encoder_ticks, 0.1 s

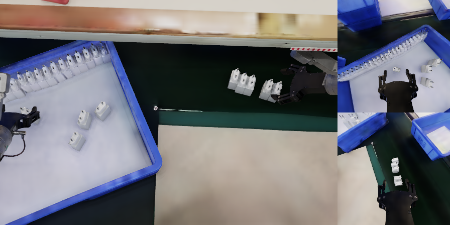R joints 68 53 -84 -61 44 9 58, 537 -260 108, 24 63 -74, 93 -37 0, 70. L joints 17 61 -7 -116 -73 48 26, 435 401 129, 67 6 -74, -1 -100 -9, 70. Camera 120 17 1102, 32 1 -95, 3 -100 0
2819,2653,1089,1359,2552,2146,2704,70,2246,2740,1972,733,1212,2589,2342,70

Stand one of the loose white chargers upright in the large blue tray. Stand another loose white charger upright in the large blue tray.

2821,2646,1087,1389,2548,2131,2721,71,2246,2740,1972,733,1212,2589,2342,71
